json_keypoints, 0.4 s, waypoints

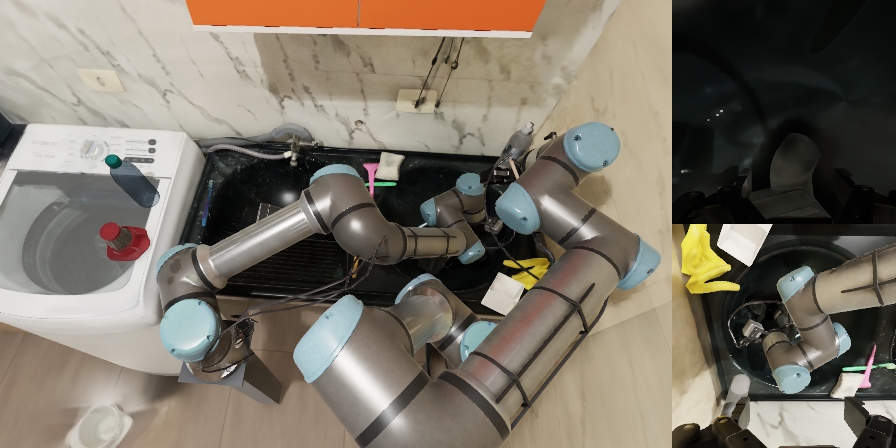R 370 -367 348, 45 1 -89, -1 100 0, 87. L 440 -458 -106, -19 -33 -92, -80 60 -5, 78. Camera -184 -7 1039, 51 3 -86, 7 -100 1
{"right": {"points": [316.1, -368.3, 455.4, 370.9, -420.8, 348.1, 369.6, -313.6, 348.6]}, "left": {"points": [463.1, -418.3, 4.8, 401.2, -428.6, -108.6, 479.2, -487.5, -103.5]}}

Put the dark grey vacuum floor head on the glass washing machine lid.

{"left": {"points": [458.4, -428.6, -18.0, 399.0, -433.3, -133.1, 472.3, -497.5, -126.9]}}
